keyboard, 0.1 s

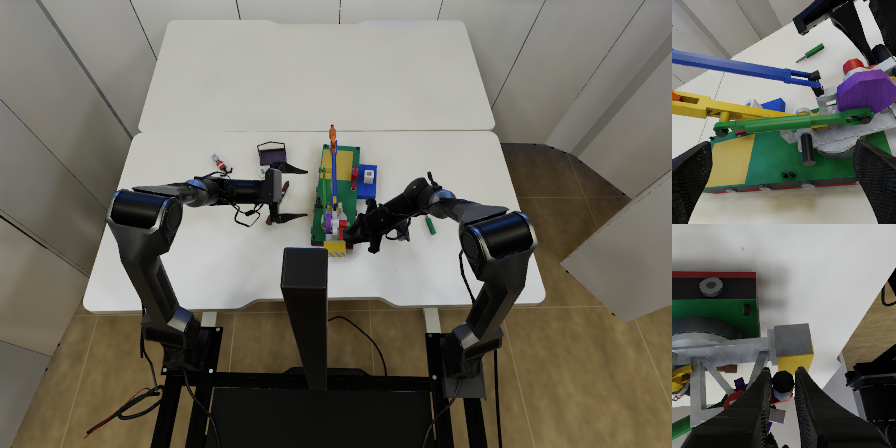R 61 862 458, -64 77 -5, -1 -7 -100, 14. L -68 815 555, 88 40 25, 2 49 -87, 99. Camera 968, 2 87 50, 100 -2 0

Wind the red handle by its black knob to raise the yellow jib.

R> d1 r5 w2 i1 q1 x4
